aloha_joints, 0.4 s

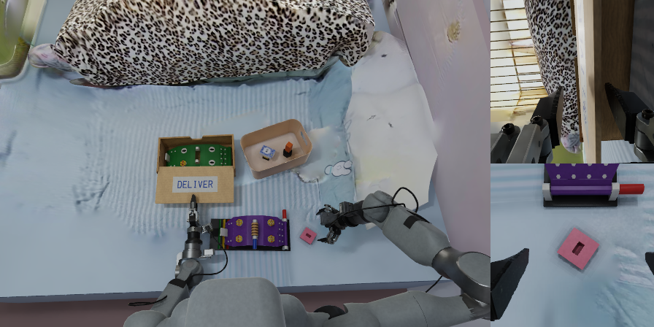R joints 56 14 -124 101 37 0 -46, 342 -296 137, 2 46 -89, 100 -5 0, 100. L joints 75 -69 -1 -83 64 23 -32, 494 188 85, 100 2 0, 0 0 -100, 37. Camera 55 -22 1418, 40 -1 -91, -3 -100 -1
[1.310, -1.210, -0.019, -1.443, 1.123, 0.394, -0.551, 0.37, 0.981, 0.251, -2.169, 1.766, 0.652, 0.001, -0.808, 0.99]

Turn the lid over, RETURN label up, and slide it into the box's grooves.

[1.307, -1.209, -0.021, -1.438, 1.121, 0.382, -0.552, 0.00, 0.981, 0.251, -2.169, 1.766, 0.652, 0.001, -0.808, 0.99]
